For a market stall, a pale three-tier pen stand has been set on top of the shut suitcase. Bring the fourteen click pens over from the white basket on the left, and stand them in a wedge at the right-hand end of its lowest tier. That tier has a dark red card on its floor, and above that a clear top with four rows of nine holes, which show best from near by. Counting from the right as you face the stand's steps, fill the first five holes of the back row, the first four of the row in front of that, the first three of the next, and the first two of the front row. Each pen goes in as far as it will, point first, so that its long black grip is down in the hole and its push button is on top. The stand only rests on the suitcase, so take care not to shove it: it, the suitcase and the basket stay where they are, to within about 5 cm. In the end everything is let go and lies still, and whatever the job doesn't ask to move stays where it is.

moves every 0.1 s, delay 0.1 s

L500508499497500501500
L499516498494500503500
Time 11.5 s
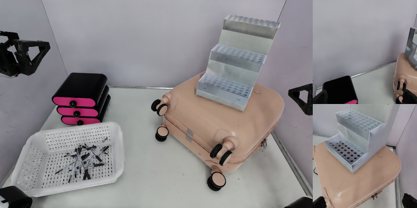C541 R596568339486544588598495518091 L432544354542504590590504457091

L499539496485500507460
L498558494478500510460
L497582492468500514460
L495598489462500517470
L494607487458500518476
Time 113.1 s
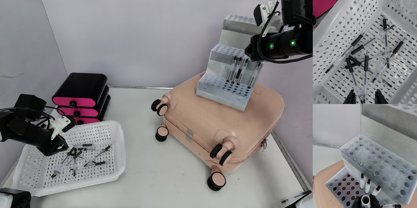C541 R574564384487552584599499517009 L422643352527589537577503437022

R498500502 L503504496497502499500
L502503496497501499500
R500498499 L501502497
R501498499 L500501497
R501498499 L500501497
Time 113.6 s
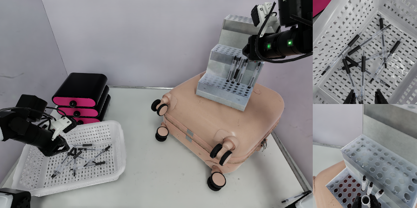C541 R573564385486552584598499517009 L423644351529589535576501435022

R501498499 L499501498
R501498499
R501498499
R501498499
hold
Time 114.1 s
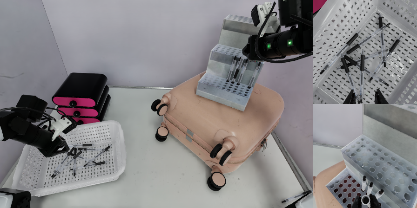C541 R573564385486552584598499517009 L423644351529590534576500435022

hold
R501498499
hold
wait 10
R500501499 L500506502500501501508
R499501498 L499512504499502501508
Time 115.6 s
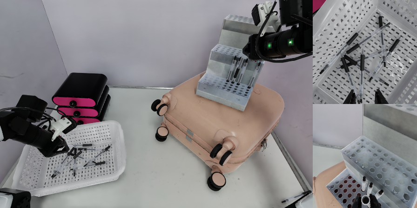C541 R573564385486552584598499517009 L423645351529590534576500435024

R499505498 L500524508499503502506
R499509498 L501533512499504502500
R499515499 L505536514501503501500
R498520500 L507533517503502500500
R497522502 L509525518506501500500
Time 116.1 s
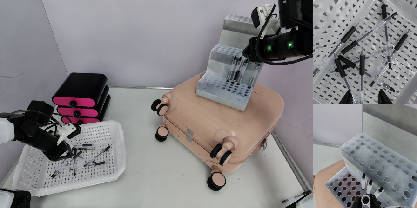C541 R574566384486553583598499517009 L423655352528592527575497434030

R497521504 L509520518506501500500
R497522504 L509514516506501500500
R496528505 L506511513505499500500
R495532507497500498492 L505510510504499500500
R495535508495500497492 L504509508503498500500
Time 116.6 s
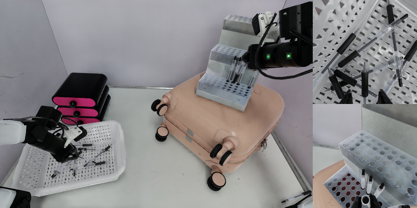C541 R574570383485549586598500517009 L425662356529591529573498432030

R497529507493500497492 L504510506
R498527508491501497492 L503509505
R498523508491501497492 L503508504
R498521508490501497492 L502507504
R499515504493500498492 L501505503
